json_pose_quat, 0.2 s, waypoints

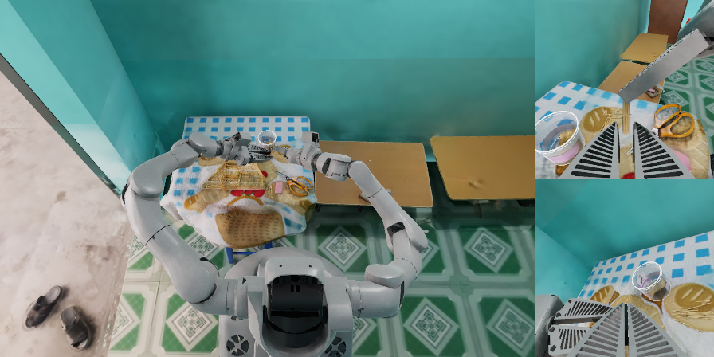R 640 40 403, 59 61 -52, 29 -77 -57, 0. L 632 78 365, 29 -77 -58, -94 -35 -1, 21. Camera -154 41 1502, 51 3 -86, 2 -100 -2
{"right": {"position": [0.640, 0.040, 0.403], "rotation": [0.340, -0.872, -0.027, -0.351], "gripper": 0.000}, "left": {"position": [0.632, 0.078, 0.365], "rotation": [0.261, 0.728, -0.508, 0.379], "gripper": 0.021}}

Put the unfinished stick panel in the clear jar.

{"left": {"position": [0.626, 0.094, 0.378], "rotation": [0.261, 0.728, -0.509, 0.379], "gripper": 0.022}}
